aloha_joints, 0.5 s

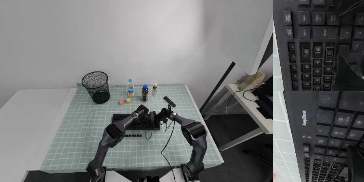R joints 19 107 -64 37 39 77, 343 -87 38, 12 41 -90, -98 -7 -17, 0. L joints -45 125 -103 1 70 46, 325 -12 52, 2 -1 -100, -100 3 -2, 25. Camera -85 46 918, 67 -1 -74, -3 -100 0
[-0.784, 2.181, -1.796, 0.025, 1.220, 0.807, 0.25, 0.330, 1.872, -1.121, 0.641, 0.679, 1.348, 0.00]

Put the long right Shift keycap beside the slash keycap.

[-0.767, 2.240, -1.842, 0.025, 1.232, 0.826, 0.25, 0.322, 1.904, -1.082, 0.614, 0.676, 1.346, 0.00]
